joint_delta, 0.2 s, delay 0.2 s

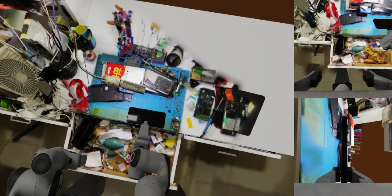R joints 51 27 -15 -131 -131 133 121, 512 -25 119, 92 -3 -38, 38 -1 92, 10. L joints 0 -39 0 -160 -1 121 45, 327 301 315, 0 -1 -100, -1 -100 1, 78. Camera 508 -32 1522, 10 1 -99, 15 -99 0

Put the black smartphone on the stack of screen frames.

R478516496529499520493494
